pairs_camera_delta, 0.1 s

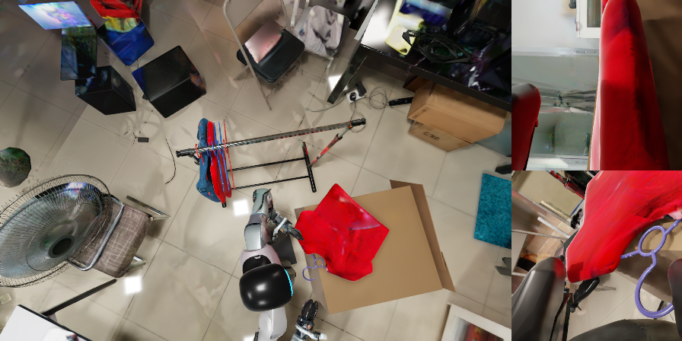R 238 551 1030, 45 -83 33, 50 54 67, 45. L 202 315 1166, 77 63 -13, 0 20 98, 65. Camera 1222, 0 -18 -98

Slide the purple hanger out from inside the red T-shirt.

R: position x=-14 y=-9 z=+28 rotation rx=+2.0 ry=-10.8 rz=+3.1 grip=-6 | L: position x=+15 y=-24 z=+9 rotation rx=+0.6 ry=-1.1 rz=-2.5 grip=+1
